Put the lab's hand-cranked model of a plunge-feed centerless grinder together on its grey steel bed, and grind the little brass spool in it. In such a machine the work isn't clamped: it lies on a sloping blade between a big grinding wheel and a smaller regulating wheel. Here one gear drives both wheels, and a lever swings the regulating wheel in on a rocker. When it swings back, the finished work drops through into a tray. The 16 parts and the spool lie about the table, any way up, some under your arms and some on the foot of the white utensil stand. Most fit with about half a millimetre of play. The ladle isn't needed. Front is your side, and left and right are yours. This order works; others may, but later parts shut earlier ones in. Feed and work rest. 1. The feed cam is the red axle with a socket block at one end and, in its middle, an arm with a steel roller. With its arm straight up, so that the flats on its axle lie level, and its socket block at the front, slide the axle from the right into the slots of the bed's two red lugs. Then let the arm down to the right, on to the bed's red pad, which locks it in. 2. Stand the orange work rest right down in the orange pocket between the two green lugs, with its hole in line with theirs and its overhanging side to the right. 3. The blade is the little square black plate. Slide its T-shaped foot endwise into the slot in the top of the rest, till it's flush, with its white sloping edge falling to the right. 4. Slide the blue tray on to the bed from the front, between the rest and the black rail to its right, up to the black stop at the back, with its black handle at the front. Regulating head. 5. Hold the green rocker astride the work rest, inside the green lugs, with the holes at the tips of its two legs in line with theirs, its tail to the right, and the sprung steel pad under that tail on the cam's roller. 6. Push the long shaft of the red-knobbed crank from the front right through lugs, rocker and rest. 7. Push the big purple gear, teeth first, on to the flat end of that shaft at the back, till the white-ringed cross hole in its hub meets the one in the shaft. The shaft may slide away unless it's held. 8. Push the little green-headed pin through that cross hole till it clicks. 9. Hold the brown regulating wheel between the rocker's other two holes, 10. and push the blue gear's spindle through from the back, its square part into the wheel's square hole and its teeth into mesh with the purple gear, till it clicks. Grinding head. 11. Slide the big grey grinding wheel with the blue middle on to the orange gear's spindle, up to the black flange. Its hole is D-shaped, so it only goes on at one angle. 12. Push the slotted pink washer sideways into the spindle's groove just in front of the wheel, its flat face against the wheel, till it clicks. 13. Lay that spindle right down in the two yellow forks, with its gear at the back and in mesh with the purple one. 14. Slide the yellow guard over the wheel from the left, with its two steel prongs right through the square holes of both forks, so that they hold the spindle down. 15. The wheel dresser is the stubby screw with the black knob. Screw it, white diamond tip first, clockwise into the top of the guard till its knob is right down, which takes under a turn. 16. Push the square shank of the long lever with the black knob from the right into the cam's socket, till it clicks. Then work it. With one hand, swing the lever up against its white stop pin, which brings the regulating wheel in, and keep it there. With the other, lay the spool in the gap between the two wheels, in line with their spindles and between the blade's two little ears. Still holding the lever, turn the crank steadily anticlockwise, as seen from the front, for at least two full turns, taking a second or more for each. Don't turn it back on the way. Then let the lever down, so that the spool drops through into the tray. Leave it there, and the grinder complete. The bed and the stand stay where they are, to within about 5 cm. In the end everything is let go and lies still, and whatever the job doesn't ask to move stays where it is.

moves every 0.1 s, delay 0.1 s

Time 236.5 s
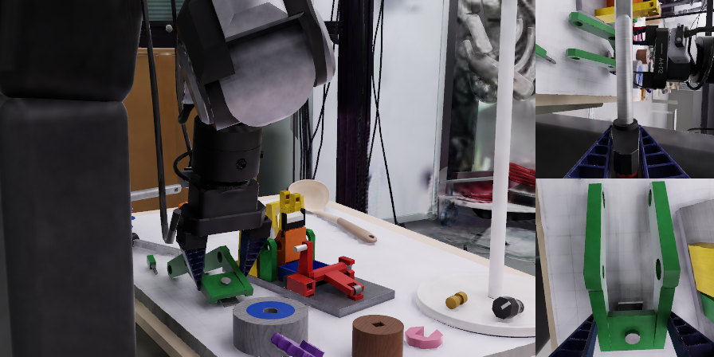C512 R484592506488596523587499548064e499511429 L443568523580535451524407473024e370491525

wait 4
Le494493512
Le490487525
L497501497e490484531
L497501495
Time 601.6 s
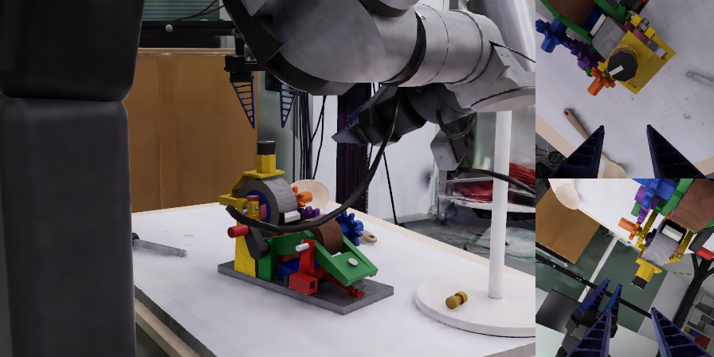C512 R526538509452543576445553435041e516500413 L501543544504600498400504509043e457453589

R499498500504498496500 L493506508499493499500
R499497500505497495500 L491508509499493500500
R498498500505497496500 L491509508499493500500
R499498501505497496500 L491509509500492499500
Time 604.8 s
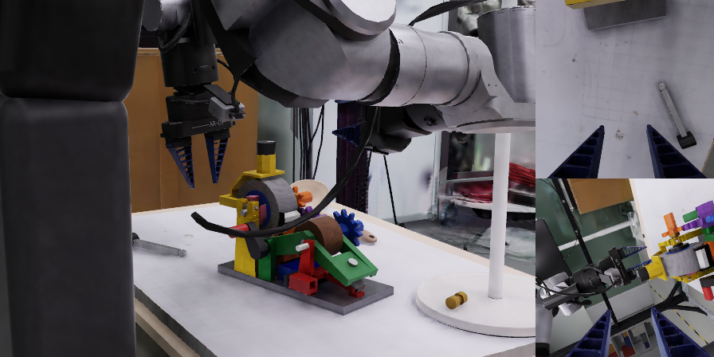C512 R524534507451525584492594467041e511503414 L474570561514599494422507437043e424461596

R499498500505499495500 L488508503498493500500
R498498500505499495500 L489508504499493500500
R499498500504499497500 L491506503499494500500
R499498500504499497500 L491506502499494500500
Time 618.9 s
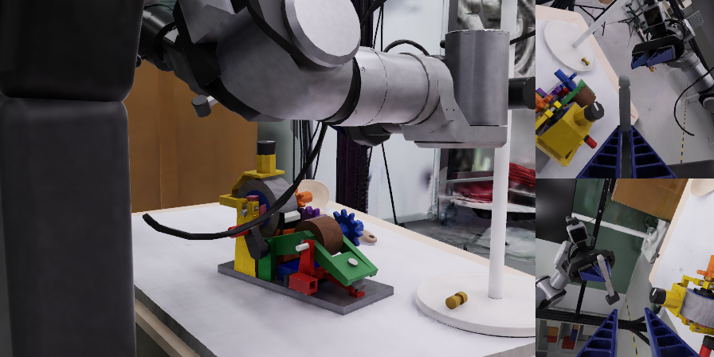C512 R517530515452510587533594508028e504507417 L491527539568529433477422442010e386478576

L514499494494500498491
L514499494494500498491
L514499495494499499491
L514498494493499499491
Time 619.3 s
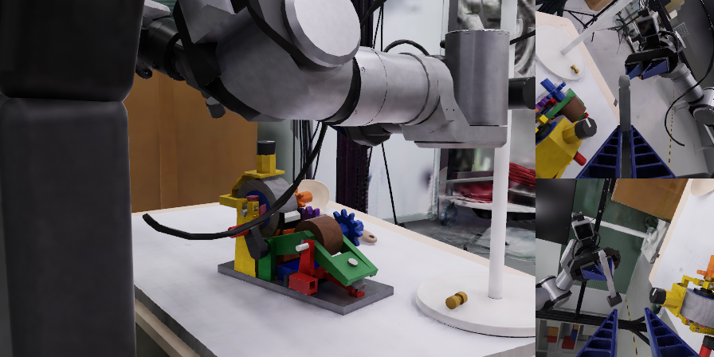C512 R517530515452510587533594508028e504507417 L497527537570521431475417450010e391485574

L515498494493500498491
L514499494494500498491
L514499495494500498491
L513499494494500499491
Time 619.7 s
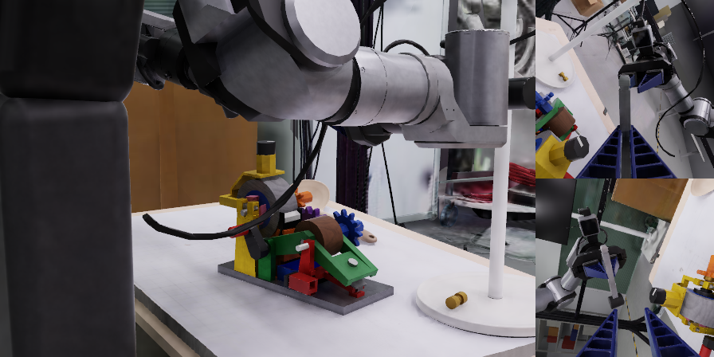C512 R517530515452510587533594508028e504507417 L502526534570512430473413459010e396491572

L514500495494500499491
L514499494493500498491e515517489
L515499495493500498491e515517488
L514499496494500499491
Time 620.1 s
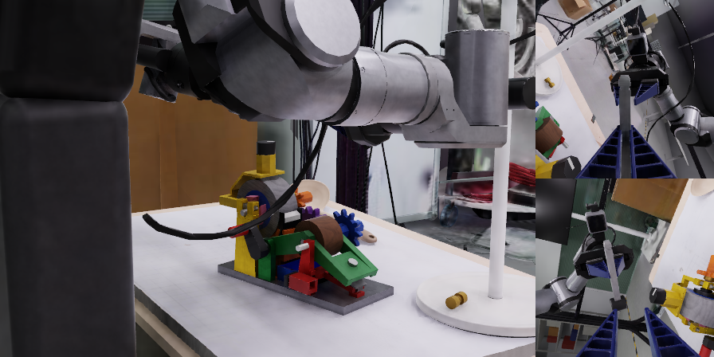C512 R517530515452510587533594508028e504507417 L507526531570505429472410466010e400496570

L514500496494500499491
L513500495494500498491
L512500496495500498491
L511500496495500499491
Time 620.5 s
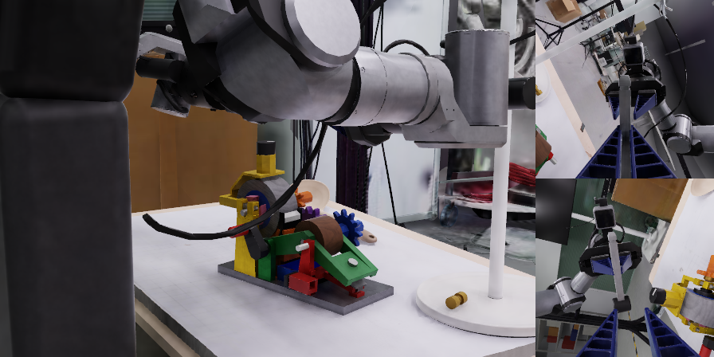C512 R517530515452510587533594508028e504507417 L512527530570497429470408474010e407501567

L510500496495500499491
L509500497496501499491
L509500497497501499491
L508500498497500499491
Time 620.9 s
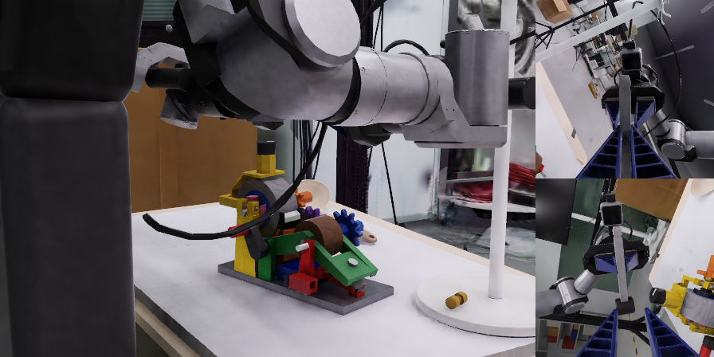C512 R517530515452510587533594508028e504507417 L516527528569492428469407480010e411504564

L506500498497500499491e508507491
L506500498497500499491e508506491
L507498500
L506499500498500499490
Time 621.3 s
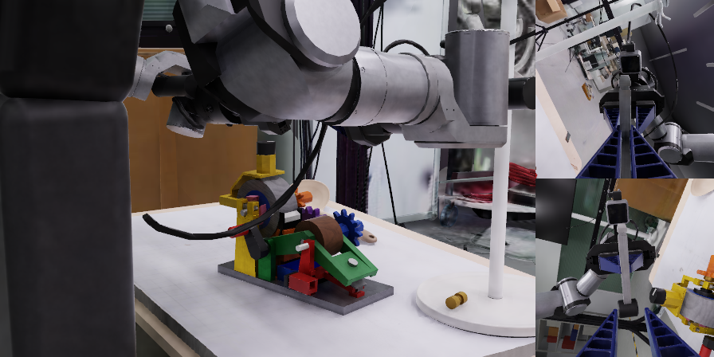C512 R517530515452510587533594508028e504507417 L518527527569488429468407484010e415506562

L506499499
L505499499498500500490
L505499499498500500491
L505500498498500499491
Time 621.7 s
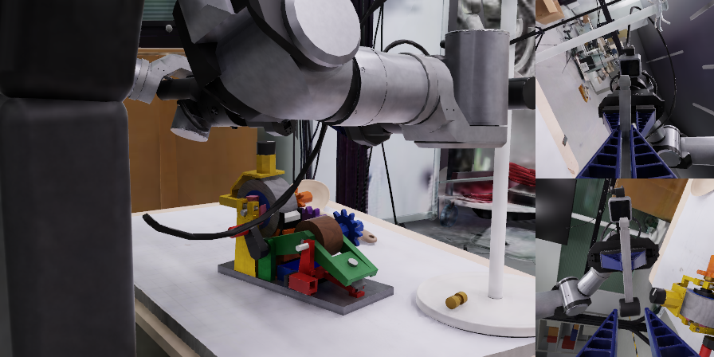C512 R517530515452510587533594508028e504507417 L520528526569486429467406487010e418507561

L505499498498500499491e509505492
L505499499497500499491
L506499501
L506500500498500500491
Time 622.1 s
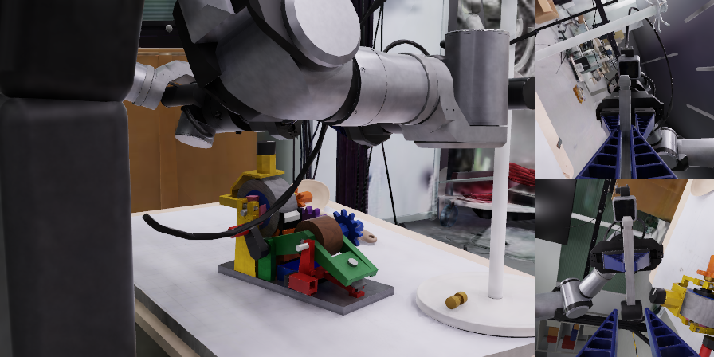C512 R517530515452510587533594508028e504507417 L521528525568483429466406490010e421508558

L505499499
L503499500
L502499500
L501498500
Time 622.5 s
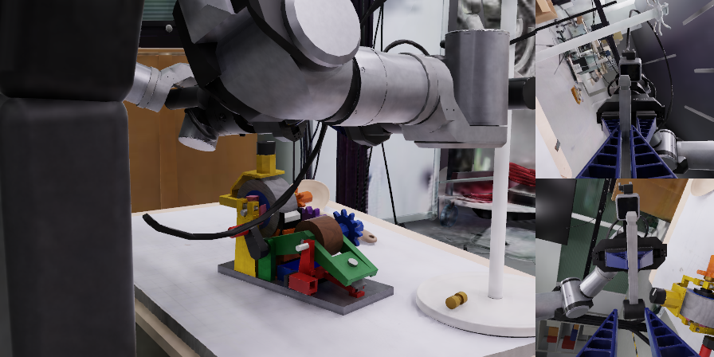C512 R517530515452510587533594508028e504507417 L522528525568482429467406492010e422509558

L501498500
hold
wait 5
R498502507500498500500
R495504513
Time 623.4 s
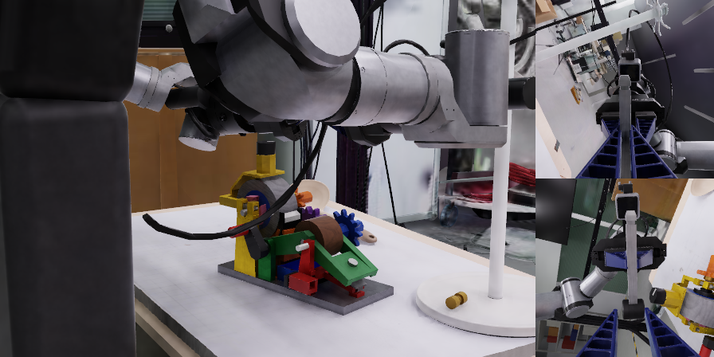C512 R517530516451510587533594507028e505507418 L523528525568482429466406492010e422509558

R494502514500497500500
R495502510
R496500509
R496501508
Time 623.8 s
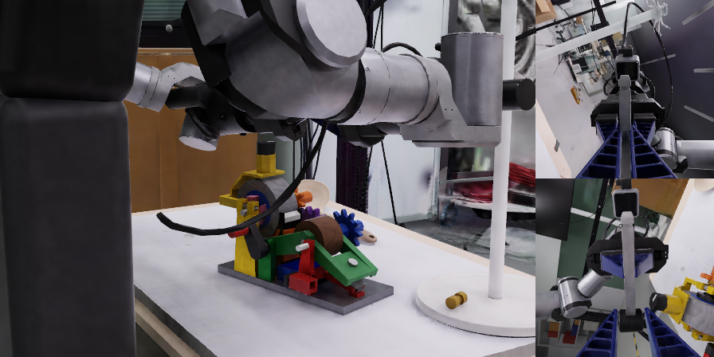C512 R515531520449510586533594508028e506507421 L523528525568482429466406492010e422509558

R496500507
R497500506
R498499504
R498499505
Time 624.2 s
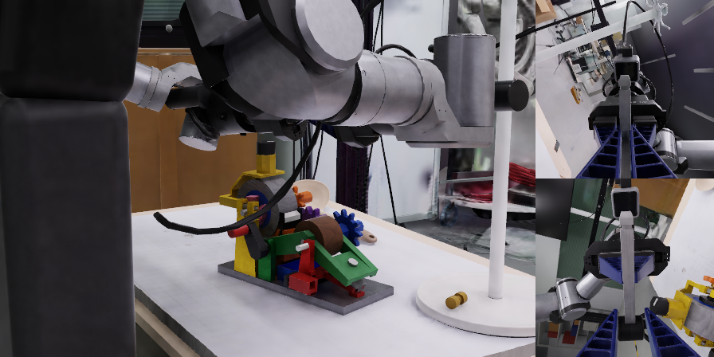C512 R513532522449510586533594508028e505508422 L523528525568482429466406492010e422509558

R497500506
R497500506
R498499503
hold
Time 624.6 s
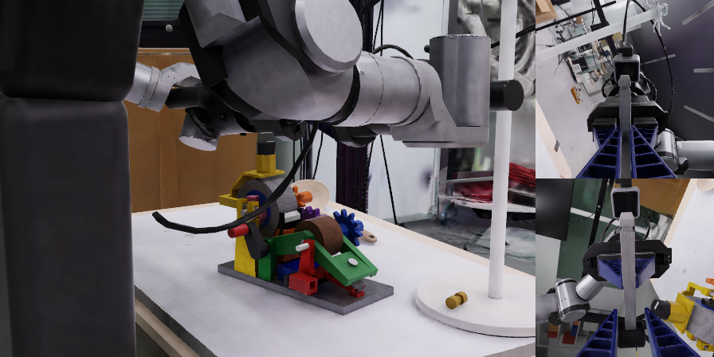C512 R513532524449510586533594508028e505508423 L523528525568482429466406492010e422509558

hold
hold
hold
R500500501500500500472
R500500501500500500472
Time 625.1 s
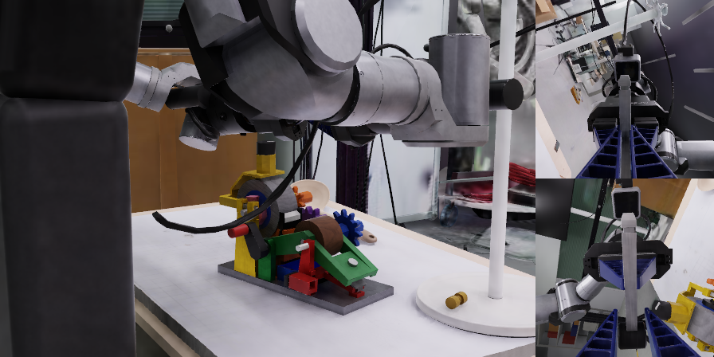C512 R513531524449510586533594508015e505508423 L523528525568482429466406492010e422509558

R500500500500500500485
R500500500500500500491
R500500500500500500491
R500500500500500500491
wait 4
L500500500499500499517
L500500500499500499517
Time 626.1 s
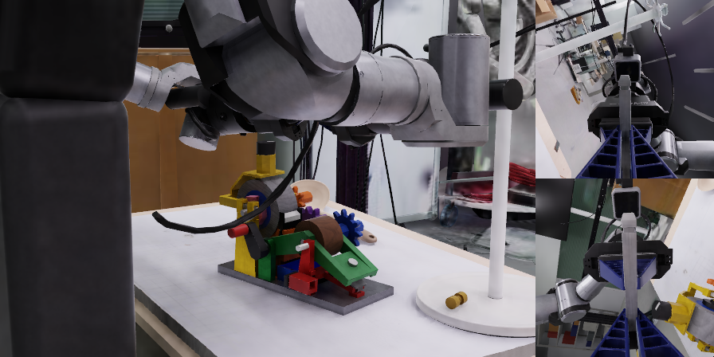C512 R512531524449510585533594508009e505508423 L523528525568481429466406492012e422509558

L500501500500500500513
hold
hold
hold
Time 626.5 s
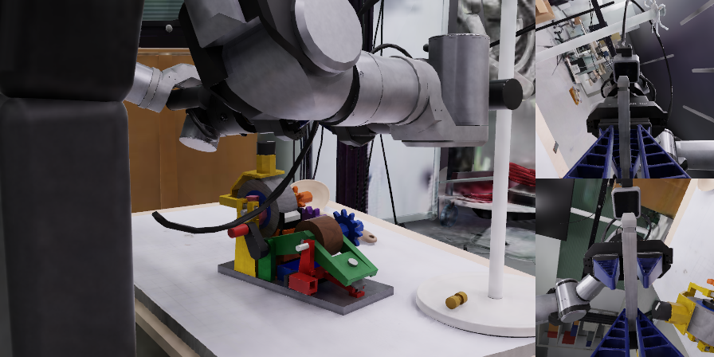C512 R512531524449510585533594508009e505508423 L523527525568481429465407492025e422509558

hold
L495501503
L490500507502499500500
L487500509503499499500
L487500508503499499500
L488500507502499499500
